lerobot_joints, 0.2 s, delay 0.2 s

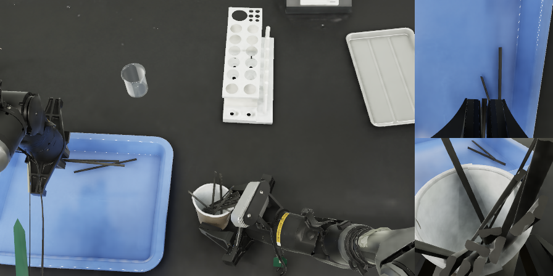R joints 31 119 -43 -44 -51 18, 311 22 44, 37 83 -41, 91 -41 -2, 54. L joints 0 107 -76 3 55 -88, 387 298 86, 18 4 -98, 98 -6 17, 3. Camera 5 -3 862, 48 5 -87, 4 -100 -4
{"right_j1.pos": 30.7, "right_j2.pos": 118.6, "right_j3.pos": -42.6, "right_j4.pos": -43.8, "right_j5.pos": -50.6, "right_j6.pos": 18.2, "right_grip.pos": 56, "left_j1.pos": -0.1, "left_j2.pos": 107.5, "left_j3.pos": -75.7, "left_j4.pos": 2.6, "left_j5.pos": 55.4, "left_j6.pos": -88.4, "left_grip.pos": 3}

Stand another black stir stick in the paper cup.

{"right_j1.pos": 30.7, "right_j2.pos": 118.6, "right_j3.pos": -42.6, "right_j4.pos": -43.8, "right_j5.pos": -50.6, "right_j6.pos": 18.2, "right_grip.pos": 55, "left_j1.pos": -6.1, "left_j2.pos": 101.7, "left_j3.pos": -70.8, "left_j4.pos": 6.2, "left_j5.pos": 43.8, "left_j6.pos": -79.6, "left_grip.pos": 1}
